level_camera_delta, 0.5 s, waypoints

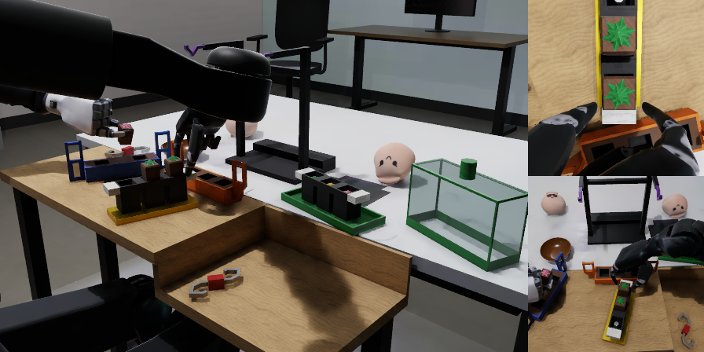R -156 342 979, -20 97 -14, -51 2 86, 45, tips -3 90 170, -5 152 186, -15 93 120, -33 96 122, -55 97 119. L -304 312 1147, 84 30 45, 42 16 -89, 26, tips -1 110 159, 0 159 167, 8 104 106, 27 105 107, 46 109 110. Camera 418, 0 34 94, 100 1 0

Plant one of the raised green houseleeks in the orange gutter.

R500500500501499500505t500501500i500500500 L514520517499503504490t500499500i500500500
